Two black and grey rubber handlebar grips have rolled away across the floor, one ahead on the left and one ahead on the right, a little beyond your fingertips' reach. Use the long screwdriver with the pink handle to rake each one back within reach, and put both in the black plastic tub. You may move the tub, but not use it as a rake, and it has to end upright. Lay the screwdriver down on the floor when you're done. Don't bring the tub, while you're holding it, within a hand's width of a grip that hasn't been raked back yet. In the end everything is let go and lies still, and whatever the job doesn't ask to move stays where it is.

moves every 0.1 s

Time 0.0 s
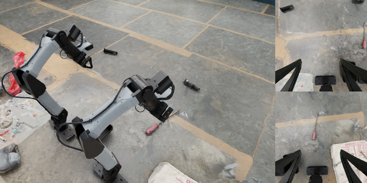C545 R524660378532589533571500430098 L430658466533588534574498432098

R497510505500501500495
R493521510500502500495
R486540517500503499488
R481548523501505497491
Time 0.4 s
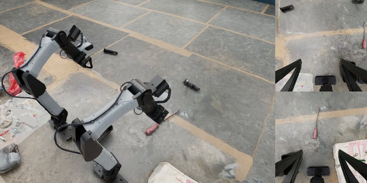C545 R520671381528591530572500431087 L430658466533588534574498432098

R481556524504507494484
R485558525506509493488
R490560523508511491480
R494558523509511491486
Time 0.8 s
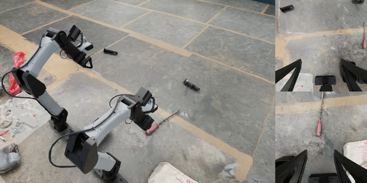C545 R510696385529592526570498429063 L430658466533588534574498432098

R500551521510510491492
R506543520511509491500
R512527520511507491500
R514517519510505493500
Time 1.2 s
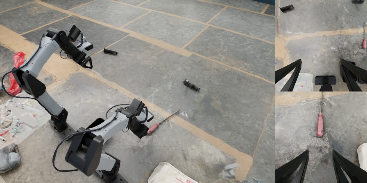C545 R508714388535590527566497425059 L430658466533588534574498432098

R513504517508504494500
R510498512506503495500
R507495507504502497500
R504497504502501498500
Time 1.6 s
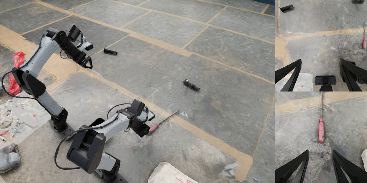C545 R511715391538587531565499424059 L430658466533588534574498432098

R502499501
R502499501
hold
hold
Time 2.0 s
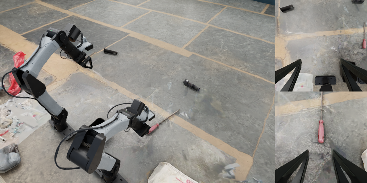C545 R511715391539586532564499423059 L430658466533588534574498432098

hold
hold
hold
R504509504
R509518508
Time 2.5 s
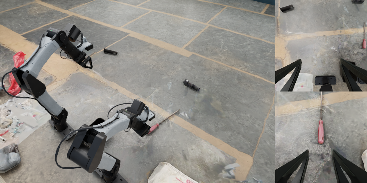C545 R512716392539587531564499423059 L430658466533588534574498432098

R513528512
R516532514
R518528516503500498500
R519523518504499498500
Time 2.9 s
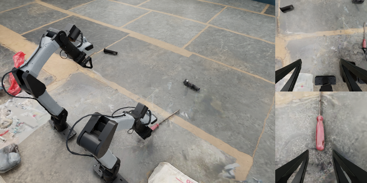C545 R515728394538588528563497422059 L430658466533588534574498432098

R516515517505499497500
R513510515505498498500
R508504511504498498500
R505501507503498499500
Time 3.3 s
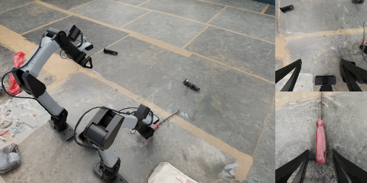C545 R519731398540587530562498422059 L430658466533588534574498432098

R502500504
hold
hold
hold
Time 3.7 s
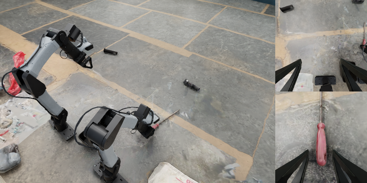C545 R519731398541586531563499422059 L430658466533588534574498432098

R499502499
R498502499
R498501499
hold
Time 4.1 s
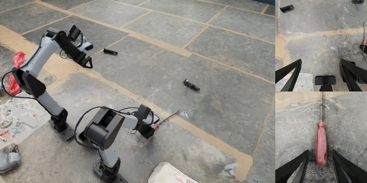C545 R519732398540586532564499423059 L430658466533588534574498432098

hold
hold
hold
R500500500500500500460
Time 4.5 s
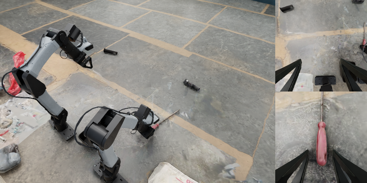C545 R519732398540586532564499423049 L430658466533588534574498432098

R500500500500500500460
R500500500500500500460
R500500500500500500476
R500500500500500500477
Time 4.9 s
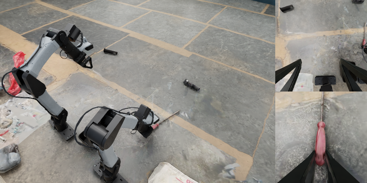C545 R519732398540586532564499423023 L430658466533588534574498432098

R500500500500500500477
R503489505
R506477510501501500490
R512457525504502500490
R518439540508504499490
R523430557514507498490
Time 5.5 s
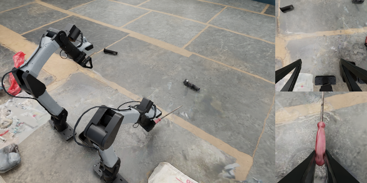C545 R523720405540585534562501422023 L430658466533588534574498432098

R522434564517509499490
R516449569517510502490
R514457572518511504490
R514462578521512504490
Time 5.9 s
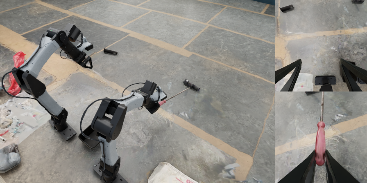C545 R529706427542580543556515418023 L430658466533588534574498432098

R514463583524512504490
R512468588527512505490
R511470592529512505490
R508474596532512506490
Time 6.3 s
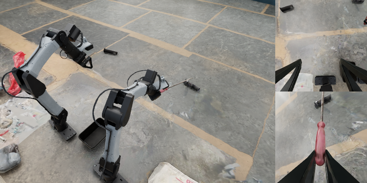C545 R533704452543573553546533417023 L430658466533588534574498432098

R505477598533512507490
R501484598535511508490
R498489597536510509490
R495497591536509510490
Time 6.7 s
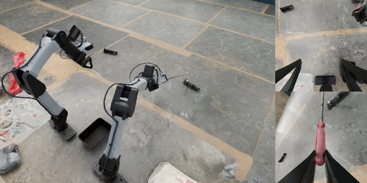C545 R533709480542563566533557425023 L430658466533588534574498432098

R494502588536508511490
R495505575533507511490
R498506564531505510490
R503503545524504509490
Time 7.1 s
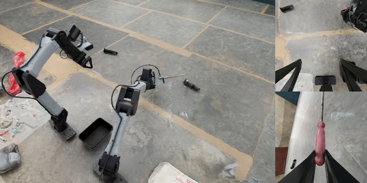C545 R532723500540553575520574436023 L430658466533588534574498432098

R509499533519503509490
R511496524514502511490
R512496520510502513490
R512499514507501513490
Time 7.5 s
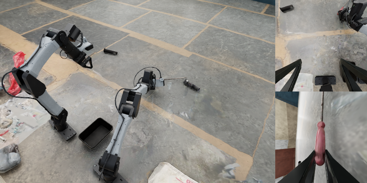C545 R533728506535551578510581443023 L430658466533588534574498432098

R512505509504501513490
R507505505502501509490
R503501504502501506490
R499503502501501504490
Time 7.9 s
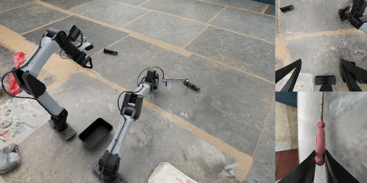C545 R536728507533551579505583444023 L430658466533588534574498432098

R499504502501501504490
R499504502501501504490
R499504502501501504490
R498505501500500503490
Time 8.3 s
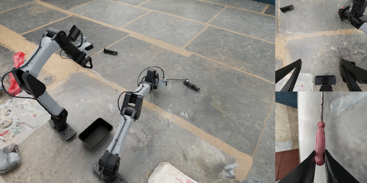C545 R536728508533551579503584445023 L430658466533588534574498432098

R498506500
R498506499
R498507499
R498506499
R498506499
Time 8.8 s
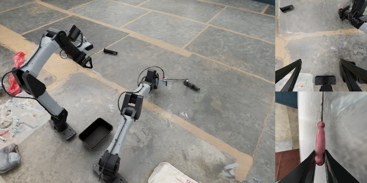C545 R536728508533550580503584446023 L430658466533588534574498432098

R498506499
R498505499
R498505499
R498504499
R499504499
R499504499
R499504499
R499503499
R499503499
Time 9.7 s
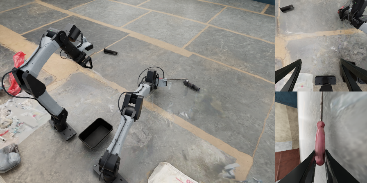C545 R536728508532551580503584446023 L430658466533588534574498432098

R499503499
R499503499
R500503498
R500503498
R509503494499499500490
R517503490499497499490
R526504485499496497490
R535503481499495496490
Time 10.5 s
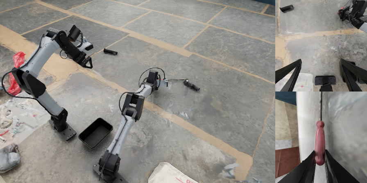C545 R537731507528552581505583445023 L430658466533588534574498432098

R539498476500496495490
R541493472500498495490
R531490465500500495490
R522490460499502494490
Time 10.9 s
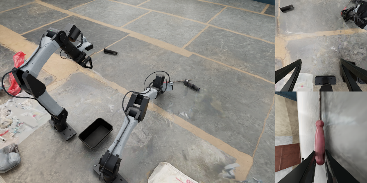C545 R544732500522550583508584447023 L430658466533588534574498432098

R515489458499503494490
R512489459499504494490
R515490462499504494490
R519490464499504494490
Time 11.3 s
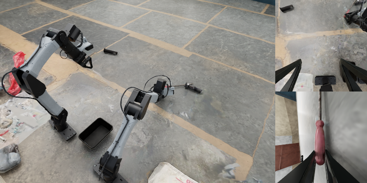C545 R544732489521551583508584447023 L430658466533588534574498432098

R533490479499504494490
R546490491499504494490
R557490497499508494490
R562491500500511494490
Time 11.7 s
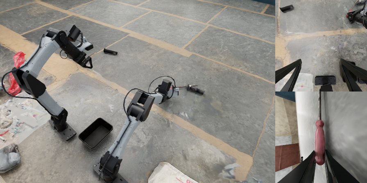C545 R553732487522552582507584445023 L430658466533588534574498432098

R549490494500518494490
R537490488500524493490
R527490482499530493490
R524490478498534493490
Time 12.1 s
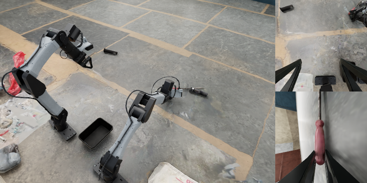C545 R559732487534551579498584446023 L430658466533588534574498432098

R524491471495537494490
R523490468493538494490
R520491460490537495490
R517490453488537496490
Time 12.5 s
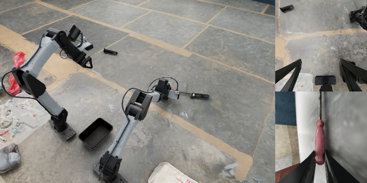C545 R560732483554553565484583446023 L430658466533588534574498432098

R511491444487534497490
R505491438486532498490
R498491433487524498490
R492491432487517497490
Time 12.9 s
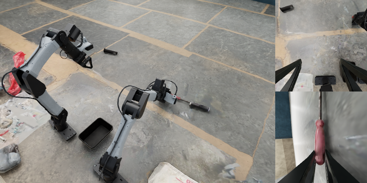C545 R559732469565560546468577445023 L430658466533588534574498432098

R489491432488510497490
R487491436489506496490
R485491439489504496490
R486490440490503495490
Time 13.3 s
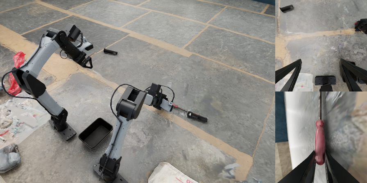C545 R551731452565565539463572442023 L430658466533588534574498432098

R487491440491502495490
R487490439493502494490
R490490444494501494490
R491491450494501494490
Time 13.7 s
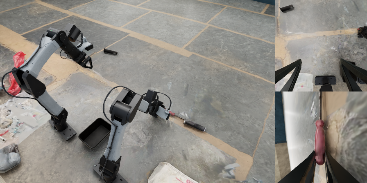C545 R545731436565566537461571441023 L430658466533588534574498432098

R494491459494500493490
R495491464494500493490
R499491473494500493490
R503491481494500494490
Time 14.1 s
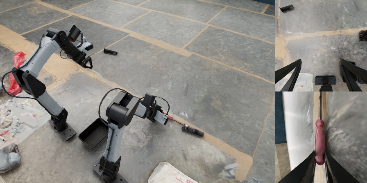C545 R541730429565566537461571442023 L430658466533588534574498432098

R505491486494499494490
R505491487494499494490
R505491487494499494490
R505491487494500494490
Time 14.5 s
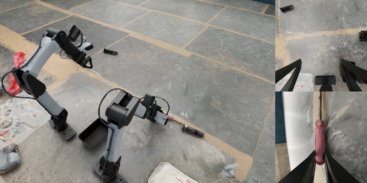C545 R541730428565567536461570441023 L430658466533588534574498432098

R506491489495500494490
R506491493496500494490
R506492496498501495490
R506492498499501495490
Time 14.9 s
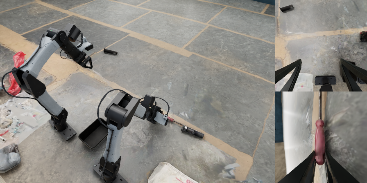C545 R541730426566567534463568437023 L430658466533588534574498432098

R506493499500502496490
R505493500501501497490
R504493502502501498490
R503493504503501498490
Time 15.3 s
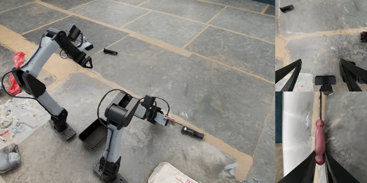C545 R542730424567567531464567435023 L430658466533588534574498432098

R502493505503500498490
R502493506504500499490
R501493506504500499490
R501493507504500499490
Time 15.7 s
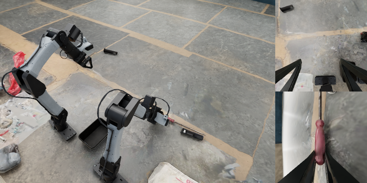C545 R542730424568567531464567435023 L430658466533588534574498432098

R501493506504500499490
R501493506504500499490
R501494506503500499490
R501494506503499499490
R501494505503499499490
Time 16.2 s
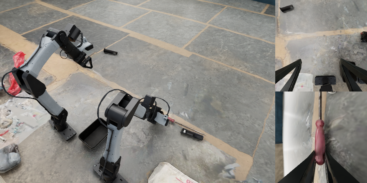C545 R542730424568566531464568436023 L430658466533588534574498432098

R501495505
R500496504
R502490510500499497490
R505483517498499495490
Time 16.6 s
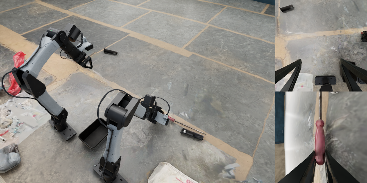C545 R543729425569565532464569437023 L430658466533588534574498432098

R498478526490491495490
R489477533481482495490
R474488533472472497490
R466499529465466498490
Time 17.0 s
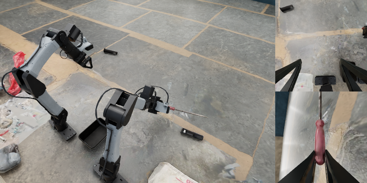C545 R541719437568564537480564426023 L430658466533588534574498432098

R460508525462462499490
R457513524461460499490
R453519521461458499490
R451525518460457500490
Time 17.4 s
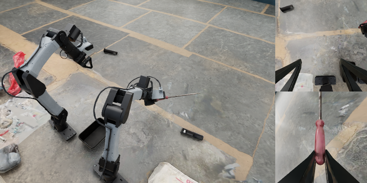C545 R531714447557572540513540409023 L430658466533588534574498432098

R450528513462457500490
R451526511464458500490
R456526506469462500490
R460525504472466500490
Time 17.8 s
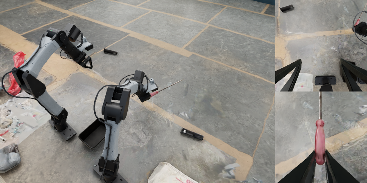C545 R518716452544582538548514413023 L430658466533588534574498432098

R469529499478474501490
R477532498482480502490
R484536497487487502490
R489537498490492502490
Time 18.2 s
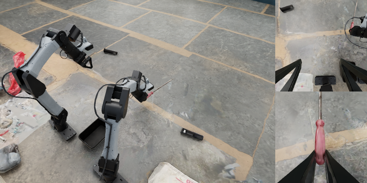C545 R513721452538586534562503421023 L430658466533588534574498432098

R491536499493494502490
R491536499494496502490
R491532498495496503490
R491528497495497503490
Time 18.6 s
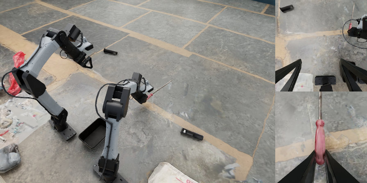C545 R513725452538586533563502422023 L430658466533588534574498432098

R491524497495497503490
R492522498495497503490
R492522497495497503490
R492522497494497503490
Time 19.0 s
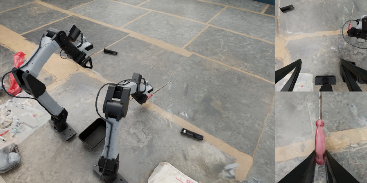C545 R513726452537587533564502423023 L430658466533588534574498432098

R493519496495497502490
R494512497496498501490
R496504498
hold
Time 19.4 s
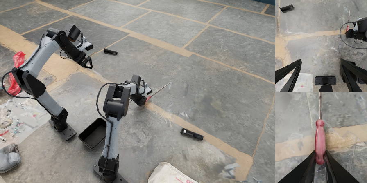C545 R511730452535588531565501424023 L430658466533588534574498432098

hold
hold
hold
hold
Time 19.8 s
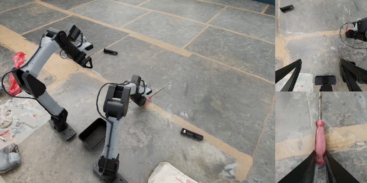C545 R511731451535589530566500424023 L430658466533588534574498432098

hold
hold
hold
R501499501501500500526
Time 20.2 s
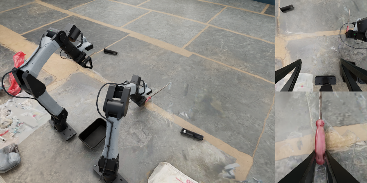C545 R511731451535589530566500424025 L430658466533588534574498432098

R501499501501500500526
R501499501501500500522
hold
hold
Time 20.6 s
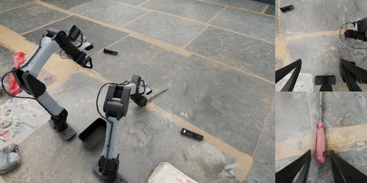C545 R511730452535588531566500424048 L430658466533588534574498432098

hold
R497489495 L510505504
R492479491 L520510507500501500500
R506462482499507501500 L540521512500502501493
R520446475499513502500 L554530517500501501493
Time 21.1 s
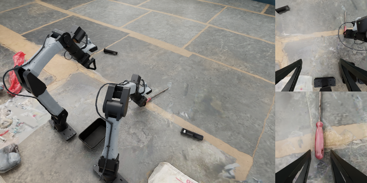C545 R510727450535589529565500424048 L438662466534589531570498429093

R543443468499522503505 L566536516501501501490
R562448462500529503505 L570536514503499499494
R571462450498534504505 L570535507505498498491
R569473442496535505500 L570535503506497497493
